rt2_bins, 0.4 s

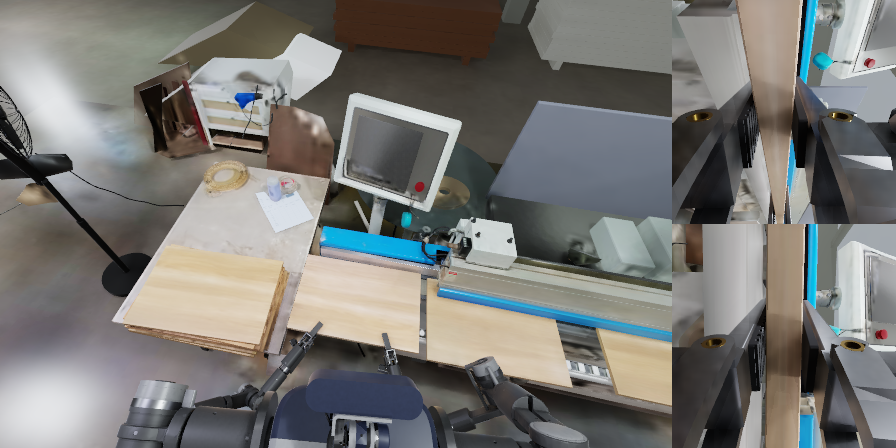R 412 -141 32, 97 24 1, -1 0 100, 17. L 433 119 32, 85 -53 0, 0 0 100, 16. Camera -54 42 1288, 63 3 -78, 8 -100 2

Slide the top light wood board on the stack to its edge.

0 128 129 130 128 127 128 116 130 128 130 128 127 129 116
